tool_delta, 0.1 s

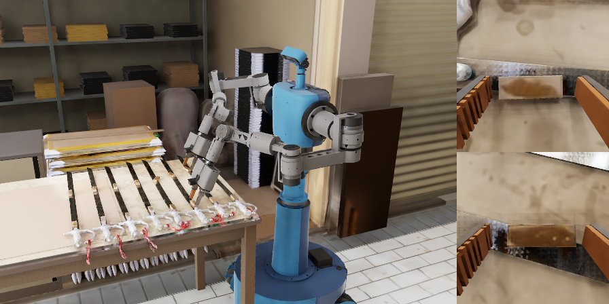R -192 779 1949, -40 87 -30, -58 0 81, 61. L -134 775 1578, -39 91 -18, -43 0 90, 56. Camera 806, 0 34 94, 100 0 0

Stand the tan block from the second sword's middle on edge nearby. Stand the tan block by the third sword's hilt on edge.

R499500502500500501500 L499500502500501499501
